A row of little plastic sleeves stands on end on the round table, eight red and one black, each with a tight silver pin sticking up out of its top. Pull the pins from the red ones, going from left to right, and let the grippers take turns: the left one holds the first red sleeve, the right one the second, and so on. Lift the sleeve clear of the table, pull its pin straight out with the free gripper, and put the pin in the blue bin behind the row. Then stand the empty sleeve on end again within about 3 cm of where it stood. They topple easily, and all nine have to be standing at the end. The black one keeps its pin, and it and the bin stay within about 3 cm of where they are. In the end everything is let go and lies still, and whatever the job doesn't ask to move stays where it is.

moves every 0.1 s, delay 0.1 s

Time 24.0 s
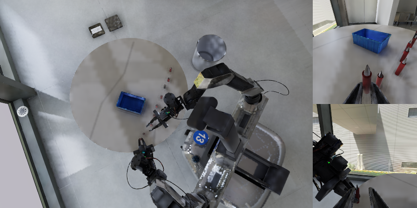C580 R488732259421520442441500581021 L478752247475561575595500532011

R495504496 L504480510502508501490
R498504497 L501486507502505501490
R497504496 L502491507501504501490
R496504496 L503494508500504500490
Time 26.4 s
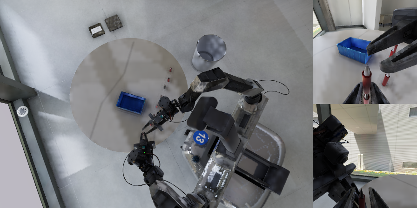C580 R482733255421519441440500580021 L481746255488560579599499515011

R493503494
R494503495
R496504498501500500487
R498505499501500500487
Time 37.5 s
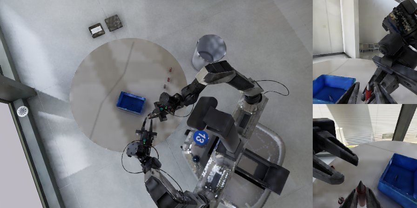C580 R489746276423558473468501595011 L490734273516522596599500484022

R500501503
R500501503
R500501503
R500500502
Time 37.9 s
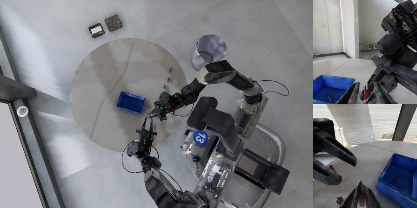C580 R488746277423558473467500595011 L490734274516522596599500484022

hold
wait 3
L502503510
L503506518
L504505515
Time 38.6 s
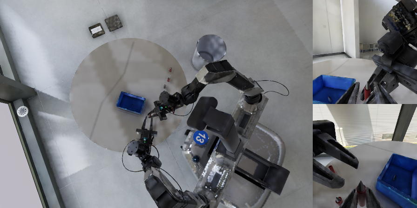C580 R488746277423558473467500595011 L490734275515522596599500484022

L504505510
L502503508
L501503506501501500487
L501504502501501500487
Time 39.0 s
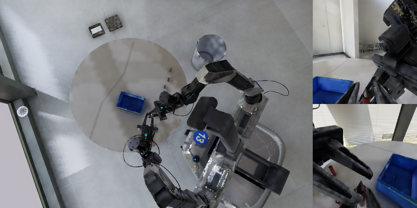C580 R488746277423558473467500595011 L491736280516522596599500484019

L500504500500500500493
L500503500
L499501500500500500491
L500501500500500500491
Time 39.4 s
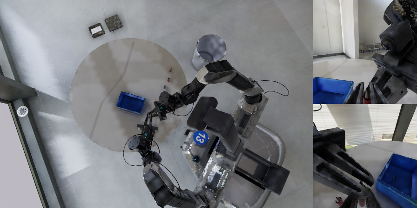C580 R488746277423558473468500595011 L491737280516521596599500484007

L500497499
L499493499
L499485500
L500478500
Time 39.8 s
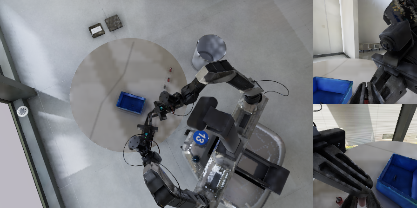C580 R488746277423558473467501594011 L491737280516522596599499484004

L500480500
R500502502 L500484500503501501497
R501504501 L500491500
L500496500
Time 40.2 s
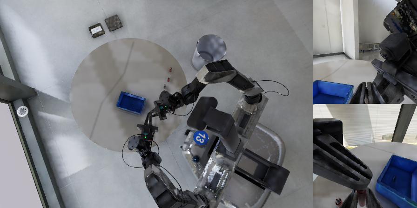C580 R488745278423558473468500595011 L491732280516522596599500484004

L500498500
hold
hold
hold
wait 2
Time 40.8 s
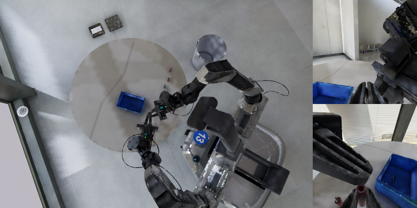C580 R488745278423558474468500595011 L491731280516522596599500483004

hold
L492499508
L483498516
L476501523499499501497
L474508526496498500497
L477510523495498500497
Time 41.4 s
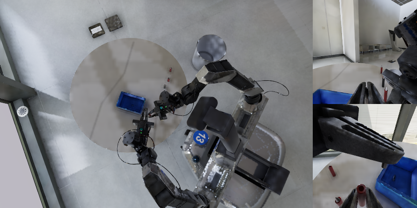C580 R488745278423558474468500595011 L485729287516522596599500483004

L477516522490496501497
L476522523485493501497
R498498494500502500490 L479524521483493501497
R497496488500504500490 L485527518483494501497
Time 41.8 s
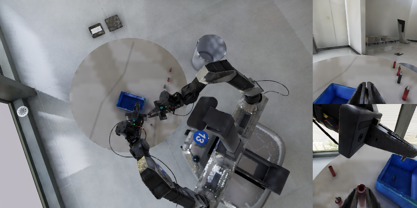C580 R488745278423558474468500595011 L475734295507537593600500492004

R495496476500507500490 L489531515482494500497
R494498470500509500490 L492534513482493499497
R493505464499510500490 L496537511482493498497
R493512463500512500490 L498539510482494498497
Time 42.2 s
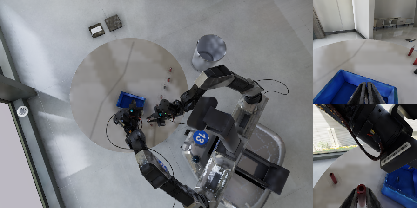C580 R486744270421559484480500598011 L469743299497559581600501503004

R493519464500513500490 L500538509485495498497
R494525465500512499490 L501536508487496497497
R494529472500510499490 L503532506490497497497
R494531478500509499490 L503527507493498499497
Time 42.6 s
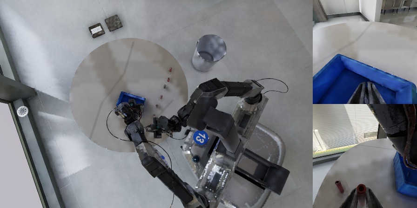C580 R483749259419558499499500600011 L467754301492573568599500511004

R495529487500508499490 L504519504495499499497
R496525492500505500490 L503511503
R496519496 L502506501499500500514
R496514500 L501503500500500500513
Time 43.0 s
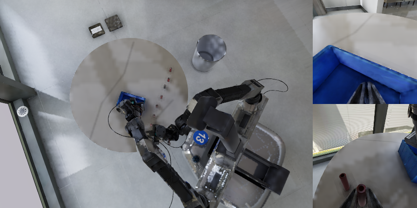C580 R481758254419559506508500600011 L468760303492577563599500513004

R496510503 L501491496500500500509
R496508504 L501481491
R497505503 L501471484500500500511
R497503503 L500466478501500501511
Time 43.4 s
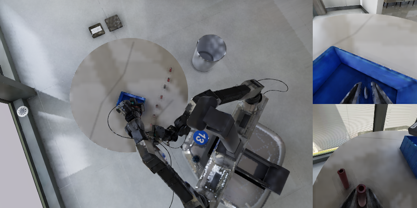C580 R480762253419559507508500600011 L468757301492577563599499513017

R498502503 L499468479501500501506
R498502503501501500517 L498469475
R498502503501501499517 L498471471502498501500
R499502503500501499513 L497473468502497501500
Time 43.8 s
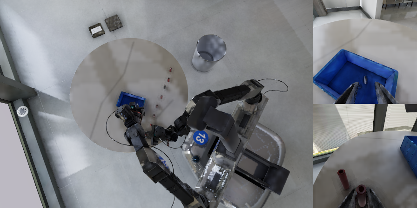C580 R480762253419558507509500600019 L470747292493577563599499512025

R501499503 L496473466504496502500
R504497502 L496476463505495503500
R506495500 L498480462504495502500
R507490500500500501500 L499483461504494502500
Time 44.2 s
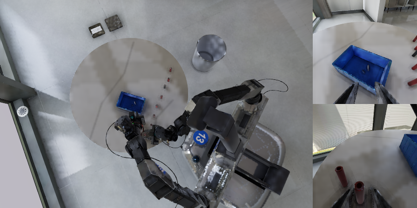C580 R481763254420560507509500600027 L469741282490575565599499516025

R509487498 L499486460505493502500
R510487498499499501500 L500489460505494502500
R510483500499497502500 L500493460505494503500
R510480502500496503500 L501497459505493503500
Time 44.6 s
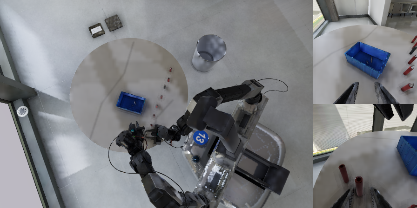C580 R484761254420559507508500600027 L470737267484570569597499523025

R509478503500496503500 L504500460504493502500
R507476505499496503494 L506503461504493503500
R507475507499495504494 L508506461504494503500
R506474508499495504500 L509508462503494502500
